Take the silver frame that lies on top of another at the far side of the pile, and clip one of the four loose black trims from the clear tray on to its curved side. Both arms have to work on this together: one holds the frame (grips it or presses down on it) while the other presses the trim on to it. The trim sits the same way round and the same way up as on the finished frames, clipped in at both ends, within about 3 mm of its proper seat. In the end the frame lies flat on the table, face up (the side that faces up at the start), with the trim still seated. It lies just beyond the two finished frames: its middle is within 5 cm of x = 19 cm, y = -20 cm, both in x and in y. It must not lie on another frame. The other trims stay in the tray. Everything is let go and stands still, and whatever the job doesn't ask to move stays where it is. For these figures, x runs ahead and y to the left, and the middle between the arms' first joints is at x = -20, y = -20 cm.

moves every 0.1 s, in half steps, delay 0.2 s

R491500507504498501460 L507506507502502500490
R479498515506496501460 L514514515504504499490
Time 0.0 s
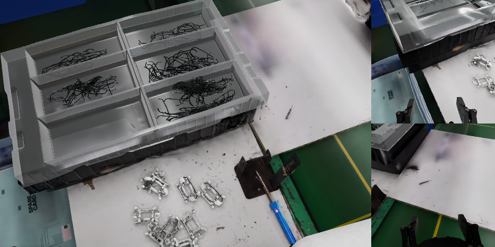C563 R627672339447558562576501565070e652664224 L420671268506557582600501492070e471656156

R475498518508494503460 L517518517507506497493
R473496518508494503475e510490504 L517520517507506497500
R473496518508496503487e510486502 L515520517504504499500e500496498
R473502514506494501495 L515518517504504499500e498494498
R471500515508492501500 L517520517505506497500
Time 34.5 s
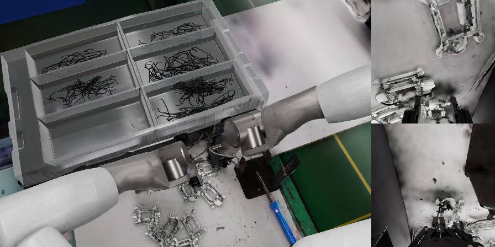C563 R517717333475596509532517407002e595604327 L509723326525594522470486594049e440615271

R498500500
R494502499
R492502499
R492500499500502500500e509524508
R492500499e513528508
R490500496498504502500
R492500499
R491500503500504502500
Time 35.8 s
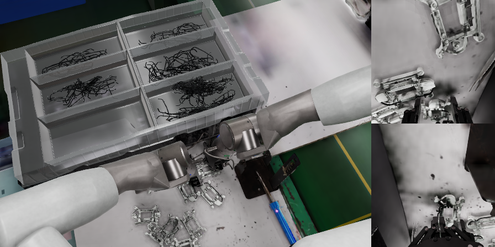C563 R514719332475596509530517406002e595608328 L509723326525594522470486594049e440615271

hold
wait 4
R500502500500498500500
R502506498500496500500
R502506500
R504508501
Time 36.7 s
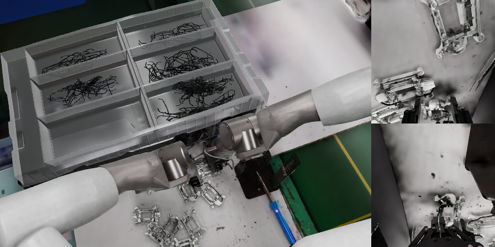C563 R514718332474596509531517406002e596610329 L509723326525594522470486594049e440615271

R502508500
R502508500
R500506502
R500506502e506514503
R500508502e506516503
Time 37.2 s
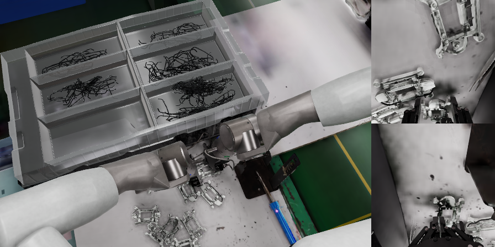C563 R514720332474596508532517407002e596611329 L509723326525594522470486594049e440615271

R500508500
R500506500
R500506500
R500508500
R500508500
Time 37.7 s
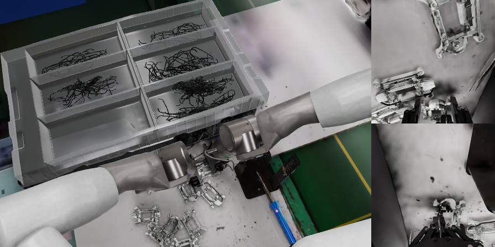C563 R514721332474596509532517407002e596613329 L509723326525594522470486594049e440615271

R498508500
R498508500
R500508500
R500506500
R500506500
R500506500
R498506500
R498506500
R500506500
R500506500
R500506500
R500506500
R500506500
R500506500
R500506500
R500506500500498500514
R500506500500498500508
R500508498500500500505
R501510494
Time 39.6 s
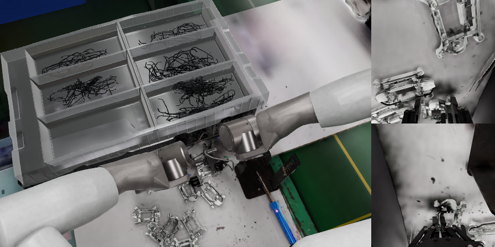C563 R514721333474596509532517407006e596613329 L509723326525594522470486594049e440615271

R501510494
R501508496
R503496496
R503484496
R502474498
R505470505
R513474506
R517474507
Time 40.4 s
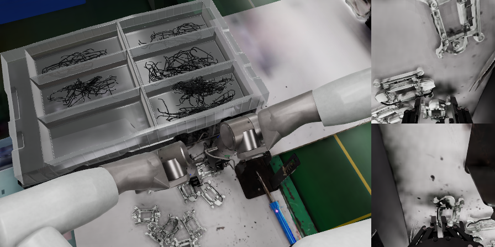C563 R515719332475596508532516407008e597611329 L509723326525594522470486594049e440615271

R519476509
R521476510
R519480509
R509488506
R504496503
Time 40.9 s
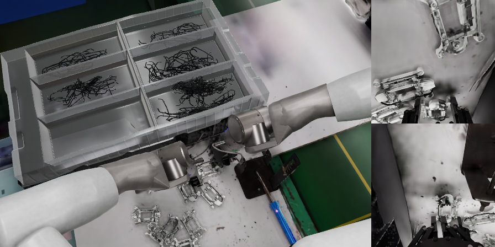C563 R519713334474596508532516407008e602607328 L509723326525594522470486594049e440615271

hold
hold
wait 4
L498502498500500502514
L498502498500500502509
L498502498500500500507
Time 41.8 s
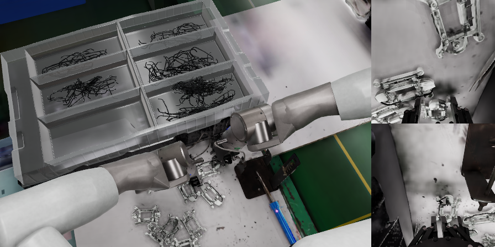C563 R520712334474596509532517407008e603606328 L509723326525594522470486594049e440615271

L501502494
L501502494
L499502494
L499490494
L499478494
L498472500
L495468503
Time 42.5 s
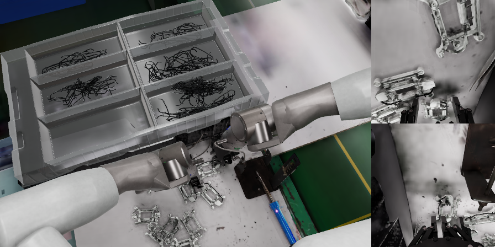C563 R520712334474596509532517407008e603606328 L509722325525594522470486594056e440614271

L492468501
L490466500
L490464500
L490464500
L490466500
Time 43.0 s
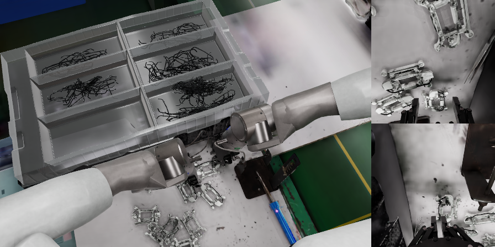C563 R520712334474596509532517407008e603606328 L507716325525594522470486594056e439611268

L494478501
L498488502
L500494502
L500494502
L500494502
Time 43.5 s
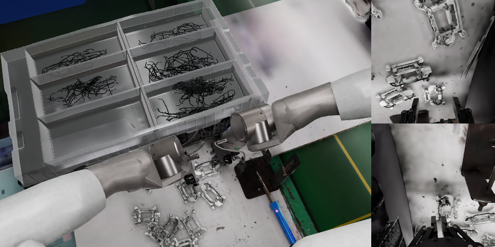C563 R520712334474596509532517407008e603606328 L505712324525594522470486594056e437608266

L500494502
L500494502
L500494502
L500496502
hold
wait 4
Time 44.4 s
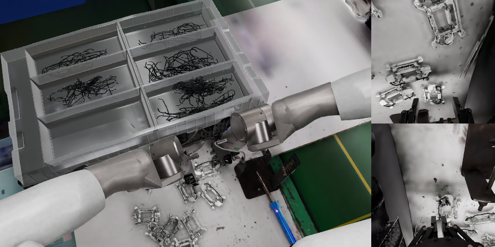C563 R520712334474596509532517407008e603606328 L505712324525594522470486594056e437608265

hold
hold
hold
hold
hold
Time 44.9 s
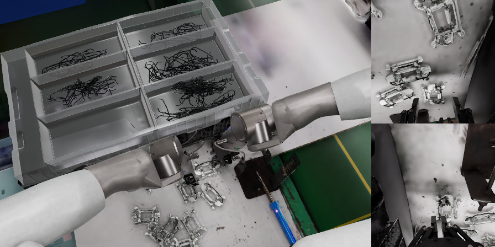C563 R520712334474596509532517407008e603606328 L505711324525594522470486594056e437608265

hold
hold
hold
hold
hold
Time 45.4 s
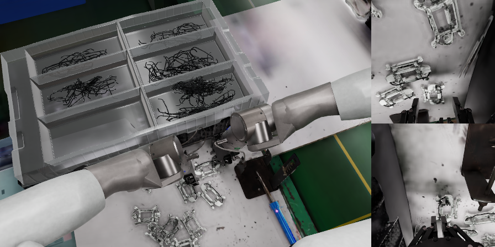C563 R520712334474596509532517407008e603606328 L505711324525594522470486594056e437608265

done
